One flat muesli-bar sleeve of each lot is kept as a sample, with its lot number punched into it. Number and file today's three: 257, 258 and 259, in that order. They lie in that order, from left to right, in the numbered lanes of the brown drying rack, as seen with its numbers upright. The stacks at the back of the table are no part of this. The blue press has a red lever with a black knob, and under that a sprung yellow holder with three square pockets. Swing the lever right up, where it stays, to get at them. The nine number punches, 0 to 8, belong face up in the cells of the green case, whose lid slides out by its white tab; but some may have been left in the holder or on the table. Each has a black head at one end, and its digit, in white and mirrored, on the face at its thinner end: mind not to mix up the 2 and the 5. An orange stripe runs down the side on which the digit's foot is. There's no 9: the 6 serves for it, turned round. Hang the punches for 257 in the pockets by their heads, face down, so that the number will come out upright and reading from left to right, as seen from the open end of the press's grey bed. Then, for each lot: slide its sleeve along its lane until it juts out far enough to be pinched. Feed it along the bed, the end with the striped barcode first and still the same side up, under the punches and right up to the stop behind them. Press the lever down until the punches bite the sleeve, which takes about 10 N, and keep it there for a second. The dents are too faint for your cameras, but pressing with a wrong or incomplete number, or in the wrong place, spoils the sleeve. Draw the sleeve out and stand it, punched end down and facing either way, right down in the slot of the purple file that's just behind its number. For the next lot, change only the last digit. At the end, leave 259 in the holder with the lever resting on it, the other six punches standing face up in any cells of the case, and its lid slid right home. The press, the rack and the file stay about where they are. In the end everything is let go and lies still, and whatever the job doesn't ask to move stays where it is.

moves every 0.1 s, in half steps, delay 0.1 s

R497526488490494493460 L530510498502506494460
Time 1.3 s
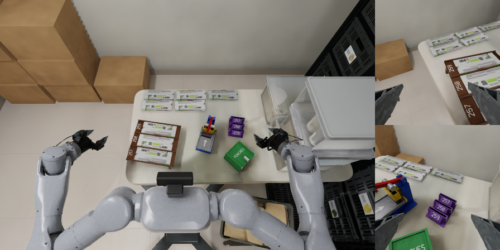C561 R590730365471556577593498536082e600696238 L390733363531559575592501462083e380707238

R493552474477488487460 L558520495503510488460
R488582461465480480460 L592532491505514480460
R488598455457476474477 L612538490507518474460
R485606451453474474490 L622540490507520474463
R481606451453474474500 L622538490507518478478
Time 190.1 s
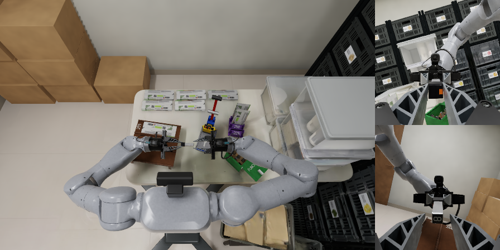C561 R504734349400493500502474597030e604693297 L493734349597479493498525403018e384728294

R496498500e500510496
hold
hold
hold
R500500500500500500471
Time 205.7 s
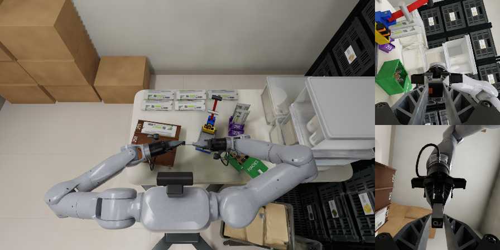C561 R503735349400493500506402482014e599681307 L493734351596503527508402482018e375716282

L500500500500500500483
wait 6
R500500500500500500514
R500500500500500500513
R500500500500500500511
hold
hold
hold
R526504503496500500500
R552510503492502500500
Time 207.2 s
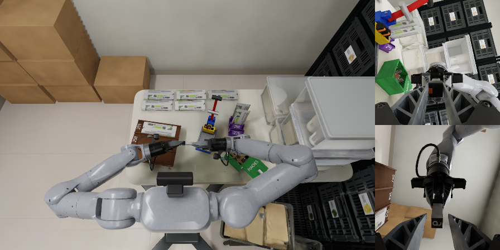C561 R504735349400493499507402483026e599681307 L493734351596503527508402482018e375717282

R553530515472514493500
R537542522451522489500
R529544516447524487500 L519506517510508507490
R529542512447524487500 L540512534521516513490
R537540510447526487500 L561510555531526518490
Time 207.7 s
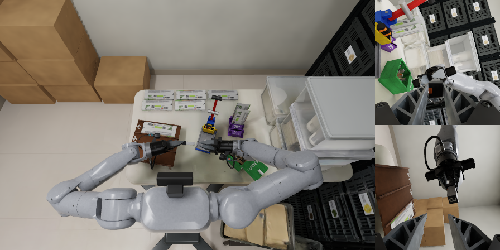C561 R514745354402505517499403522026e603681299 L497736354597507521512404475018e379720288

R544540508449528487500 L572514564537532524490
R556536501453530486500e522496425 L570508568539532526490
R564534499455530484500e516484431 L565508561539532526490
R574526498457534486500 L559506553538534528490
R582524494459534482500 L557506549536534528490
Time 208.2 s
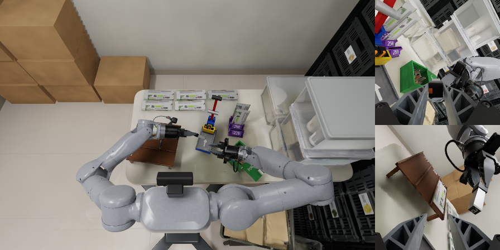C561 R527756354410528534499421561026e605676289 L511741367596526500521421443018e395727311

R593528485459534478500 L550504545536534530490
R601532477457534478500 L546506542536534532490e565412597
R608534468457536478500 L542504538536536532490e567396589
R610532462457538478500 L536508536538536534490
R612526456457540482500e457440514 L534506534536534532490
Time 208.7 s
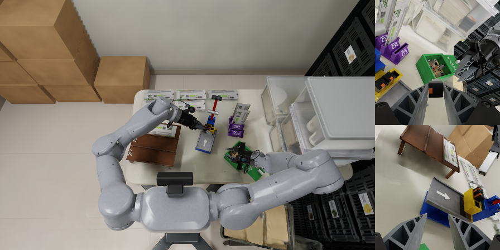C561 R551763350431556546515449585026e596654294 L522744377582554484517449415018e413711334

R612524452457540484500e462454510 L532504532534534532490
R612518454461542484500 L530502530536536534490
R612518454461542484500 L530500528536536534490
R607518448459542488500 L527498527534536534490
R605514446457542488500e484486503 L525496527534536534490
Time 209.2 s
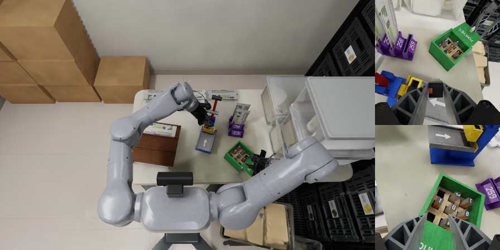C561 R579769339457580543545478586026e586644299 L529746384557580482496480402018e436691343

R601512445457542488500e494490494 L525496525536536532490
R598506455464544492500 L525498523536536532490
R570520468474532493500 L519516517523524525490
R543536482482520495500 L515530511515514515490
R512536493490510499500 L502532506506506506490
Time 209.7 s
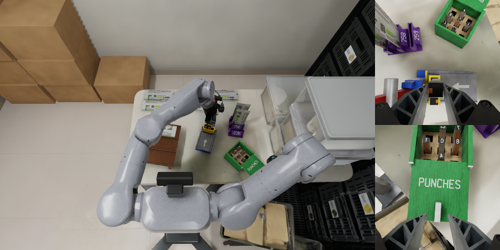C561 R602774327476594525573500568026e585643301 L535748390530595494470503405018e460682340

R500526500 L500526498
R498514502 L498514498
R500506500 L500508498
L500504500
L500504500
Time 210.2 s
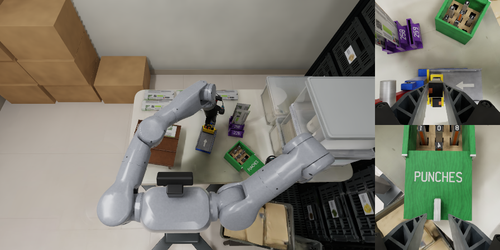C561 R601778327477594524574501567026e586646303 L535750390530595494469504405018e462683340

L498504498
L498504498
L498504498
hold
hold
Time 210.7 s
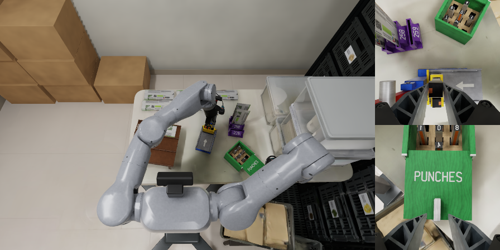C561 R602778327477594524574501567026e586646303 L535751390530595494469504405018e462683339

L498508500500500504490
L498514500500498506490
L502518498
L500520500
L500520500
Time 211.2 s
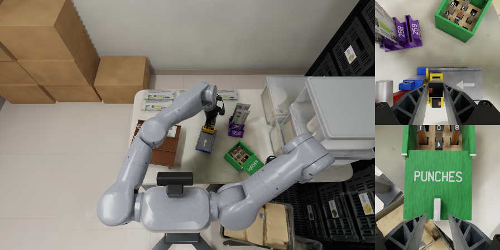C561 R602778327477594524574501567026e586646303 L535753390527596494470503405018e463684339

L500520500
L500520498
L500520500
L500516498
L500514498
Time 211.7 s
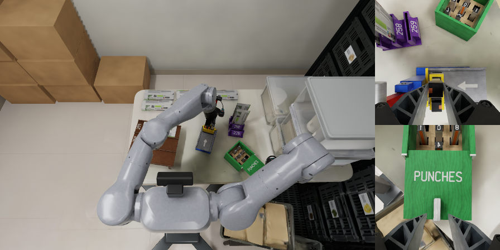C561 R602778327477594524574501567026e586646303 L535757390527596494470503405018e464686339

L500512498
L498514500
L500516500
L500520500
L500522500
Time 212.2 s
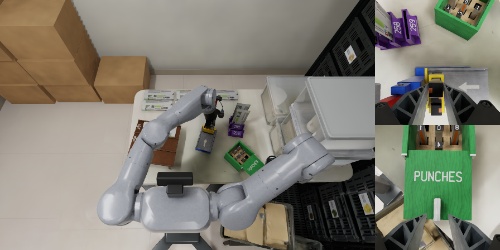C561 R602778327477594524574501567026e586646303 L535760390527596494470503405018e464688339

L500522500
L500522500
L500522502
L500522502
L500522502
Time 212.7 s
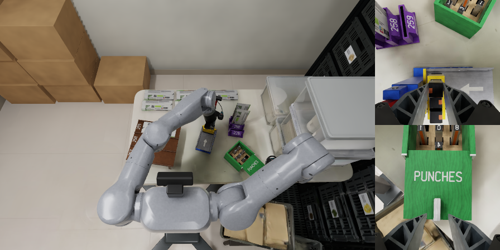C561 R602778327477594524574501567026e586646303 L535765390527596494470503405018e466691338

L500522502
L500522502
L500514502
L500506502
hold
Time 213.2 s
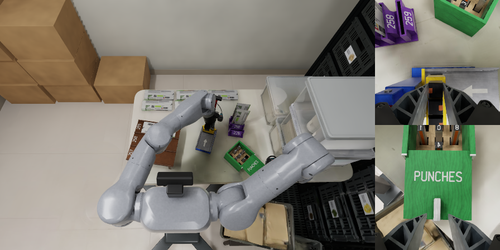C561 R602778327477594524574501567026e586646303 L535769390527596494470502405018e467693338

hold
L500502502502500500515
L500502502502500500515
L498500500500500500512
hold
hold
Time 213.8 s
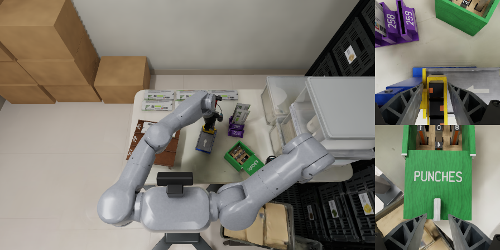C561 R602778327477594524574501567026e586646303 L535769390527596495470503405031e466693338

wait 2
L502468496
L502438494500498498500
L525448483501482480500
L544476470500468464500
L547508449496466458500
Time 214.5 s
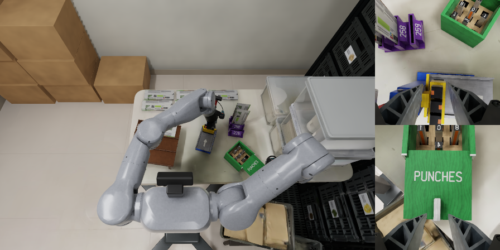C561 R602778327477594524574501567026e586646303 L539761389536593499480507402031e457691340

L549530441496464456500
L550546431494462458500
L550554423492462458500
L548556417494460460500
L542556416494458464500
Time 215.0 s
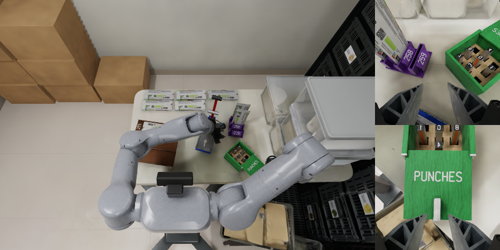C561 R602778327477594524574501567026e586646303 L551768377565574519519509402031e438716336

L537538412496456468500
L530524416498454470500
L522524433499468478500
L514536453499482488500
L505532480500492496500
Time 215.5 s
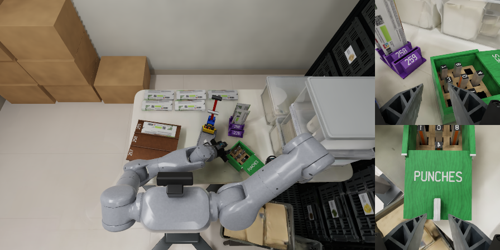C561 R602778327477594524574501567026e586646303 L558776362569556545553502416031e437744316

L503528486
L502514496
L502508494
L502504496
L502502496
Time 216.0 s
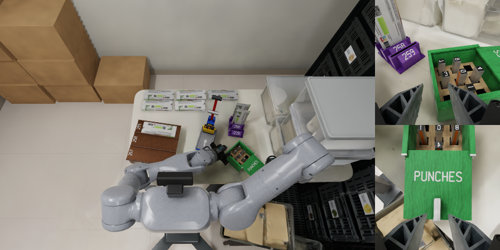C561 R602778327477594524574501567026e587647303 L558780360569556546555501417031e437747313

hold
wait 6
R496514502 L502512502500500500469
R492528506504500500500 L504520504500502500469
R490528505 L500524504500502502483
R490524503 L498518504
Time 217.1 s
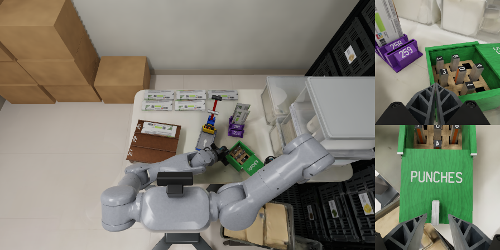C561 R601781328477594526574499567026e588648303 L559782360569556545555500416000e438747313

R494520504 L500514504
R494518502 L498516502
R496510500 L496520502
L494522500
L492522500
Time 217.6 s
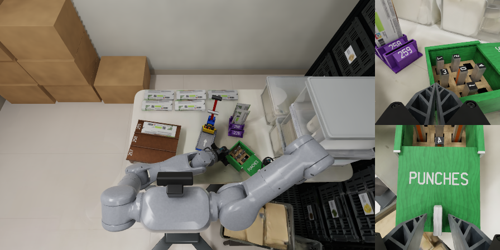C561 R600785329477594526574500567026e590651304 L560783360570554546554501416000e438747313

L492520498
L490520499
L490520499
L490520499
L490520499
L490520499
L490520499
R500500500500500500482 L490520499
R500500500500500502482 L490520499
R500500500500500502491 L490520499
